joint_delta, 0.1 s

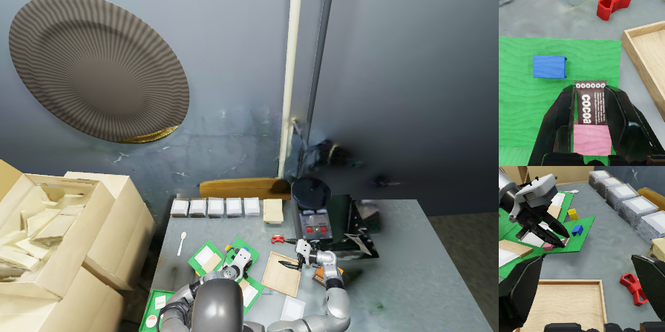R joints -39 -76 42 29 69 -22 73, 298 -208 159, 36 87 -35, 93 -38 2, 81. L joints -53 24 -53 -6 -61 42 32, 309 -67 52, 61 -53 -60, -66 -75 -1, 24. Camera -50 -46 1071, 66 -4 -75, -4 -100 1

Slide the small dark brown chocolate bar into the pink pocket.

R500500500500500500500501 L521504515481516518491476
